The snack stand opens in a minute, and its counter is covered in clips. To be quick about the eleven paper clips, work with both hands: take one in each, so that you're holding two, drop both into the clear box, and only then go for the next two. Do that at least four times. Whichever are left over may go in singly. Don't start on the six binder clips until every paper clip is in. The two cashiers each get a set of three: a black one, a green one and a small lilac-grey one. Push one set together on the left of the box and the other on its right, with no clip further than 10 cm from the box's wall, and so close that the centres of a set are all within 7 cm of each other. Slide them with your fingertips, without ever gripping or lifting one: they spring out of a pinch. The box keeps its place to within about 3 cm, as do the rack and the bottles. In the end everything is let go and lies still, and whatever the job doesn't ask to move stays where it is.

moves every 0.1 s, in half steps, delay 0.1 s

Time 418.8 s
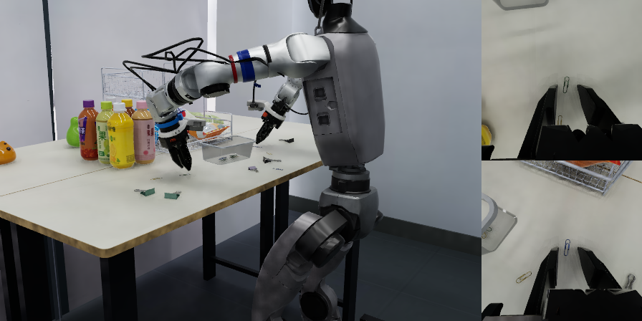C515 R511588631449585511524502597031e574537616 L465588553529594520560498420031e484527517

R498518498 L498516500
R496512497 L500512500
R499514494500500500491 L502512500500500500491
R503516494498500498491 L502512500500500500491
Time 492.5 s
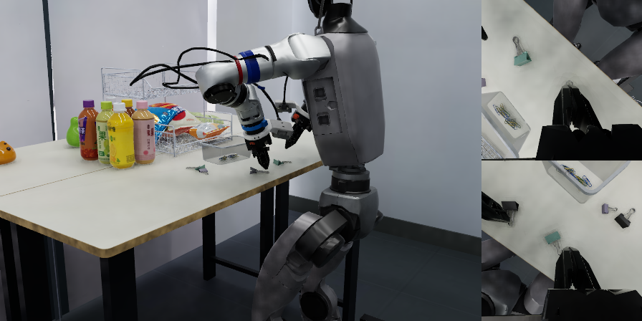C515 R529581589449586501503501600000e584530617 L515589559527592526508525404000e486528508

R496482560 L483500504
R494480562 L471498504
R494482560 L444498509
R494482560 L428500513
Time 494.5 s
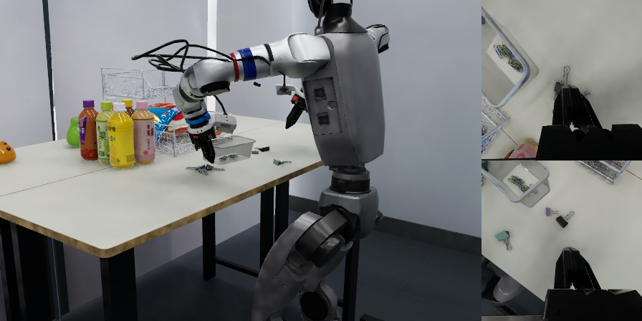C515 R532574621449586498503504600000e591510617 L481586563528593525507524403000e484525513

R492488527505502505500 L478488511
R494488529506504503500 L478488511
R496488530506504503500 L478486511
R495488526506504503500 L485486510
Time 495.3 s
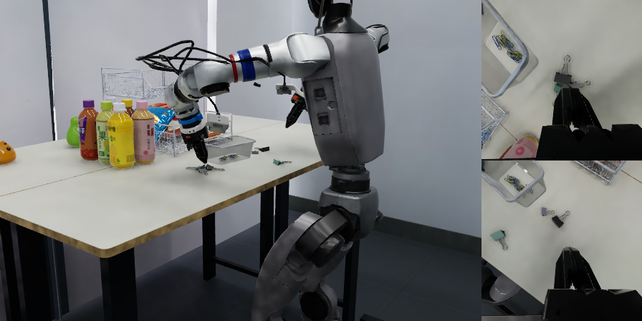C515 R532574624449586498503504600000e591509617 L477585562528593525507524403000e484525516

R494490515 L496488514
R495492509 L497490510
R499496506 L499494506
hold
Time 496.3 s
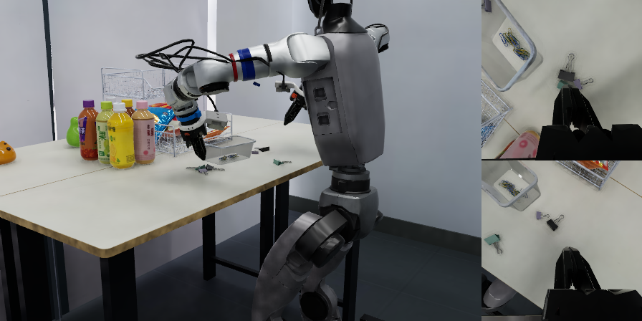C515 R531573625448585503505500600000e591509617 L475583563526593527512524404000e484524515

R492508424497496496500 L487488460491458495500
R494510425497496496500 L487488460491456493540
R496512425497496494500 L487488460491456493540
R496514425497496494500 L487488460491456493530
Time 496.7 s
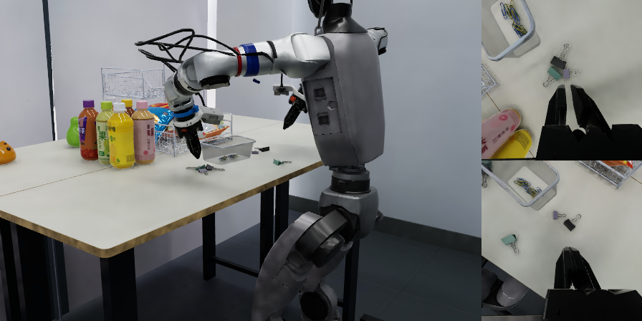C515 R529574614450586502504500600000e590512618 L472580556521594528537519409020e485520507

R498518423497496492500 L487490460491456491511
R502520426497496492500 L485490458493456491500
R504520424497496492500 L483490457493456491500
R504520426497496492500 L484490455493456491500
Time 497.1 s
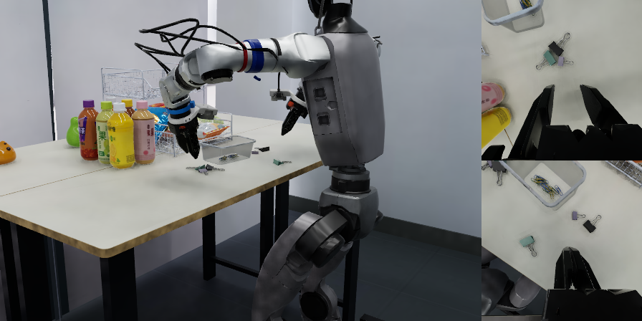C515 R527576602452588502504500600000e585520619 L469577549518594529560513421040e487517502

R504520424497494492500 L483490457493456491500
R504520426497494492500 L482490455493456491500
R506522426497494492500 L482490455495456489500
R507514450499496494500 L490496468497470492500
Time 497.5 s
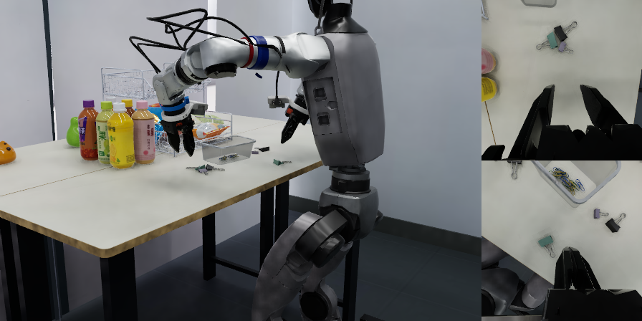C515 R526579590455589500503501600000e579530619 L466575542514594530579507439040e489514497

R506512454499496494500 L492498471497474494500
R504512454499496496500 L488498468497474494500
R503514446497494496500 L487496464495472493500
R506510469499496496500 L491500475497480496500
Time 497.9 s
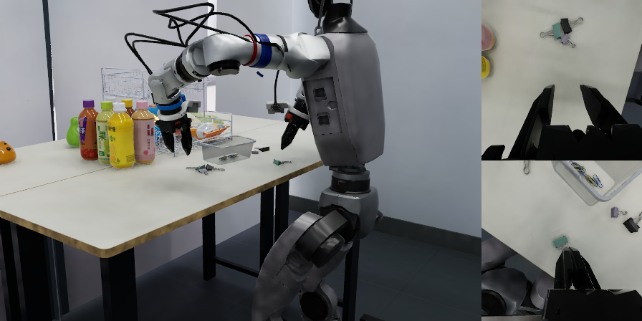C515 R526582583457590500502501600000e574536616 L464573538514594532588503453040e490513495

R508510471499496496500 L493502477496482497500
R506508471499496496500 L493502479498484498500
R504508466496494497500e479510493 L491502477498484498500
R506508471497494496500e480504497 L491502479498486498500
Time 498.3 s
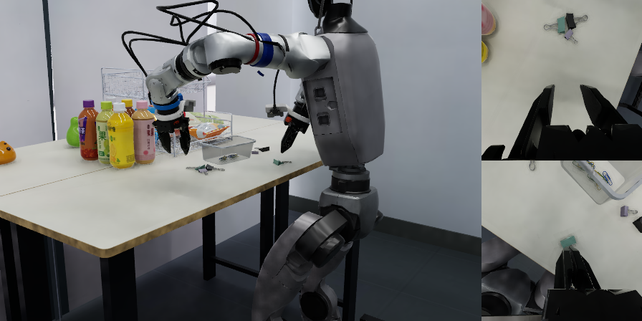C515 R525583579458591501502500600000e571540615 L463573536513594533592501461040e491512494

R506506473496494497500 L491502479496486499500
R506508471496496497500 L491502479496486497500
R506506471 L491502477496486497500
R505504476 L494502481498490500500
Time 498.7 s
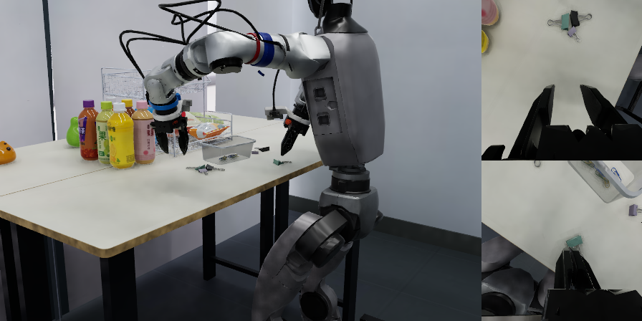C515 R525584577459591500502501600000e568541614 L462573534512593533595499468040e491512494

R506502483498494498500 L496504483496494499500
R506502485498494498500e490496501 L498504488
R506500485498494500500 L497504490
R506500485496494499500 L499504492
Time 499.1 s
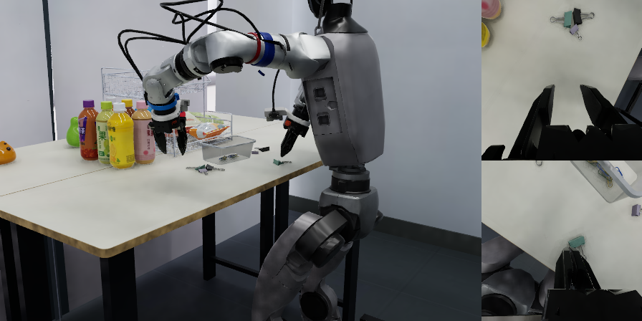C515 R525584576459591501502500600000e567541613 L462572533512593534596499470040e491512493

R508500485496494499500 L499504492
R506500489 L499504492
R503500492 L499502494
R503500494 L499500496
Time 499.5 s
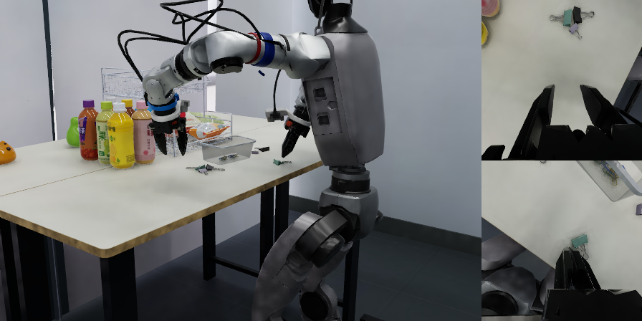C515 R526585574460591499500501600000e567541613 L462573532512594533596498471040e491512493

R500498498
hold
hold
hold
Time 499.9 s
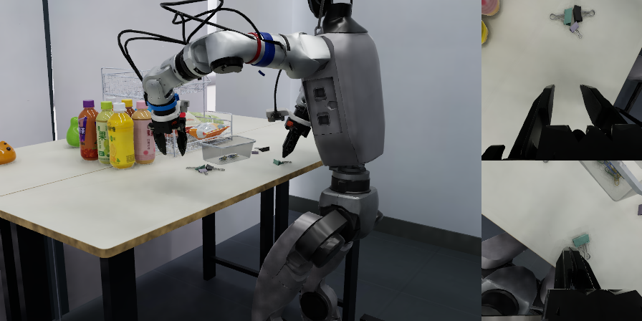C515 R526585574459591498499501600000e567541613 L461573532511594533596498471040e491512493

R500512500
R500526502
R499534504
R499532504
R499520506
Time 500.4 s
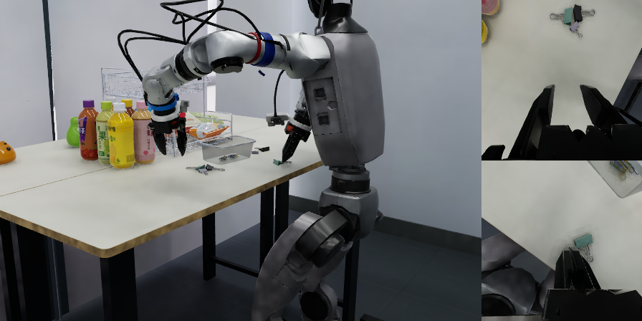C515 R526588574459591498500502600000e568542613 L461573532511594533596498471040e492512493

R499510508
R498502516
R495500526
R487498549
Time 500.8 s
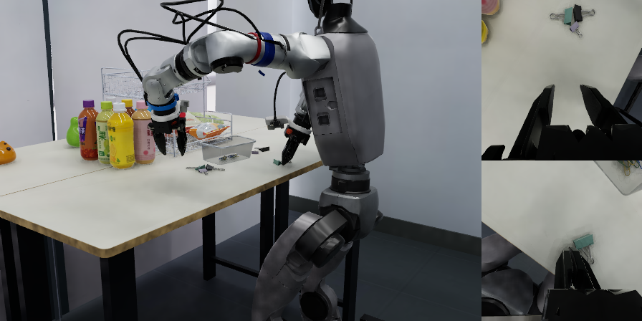C515 R526590575459591498499502600000e569541613 L461573532511594533596498471040e492512493

R483498568
R486500559
R482500556
R481500566
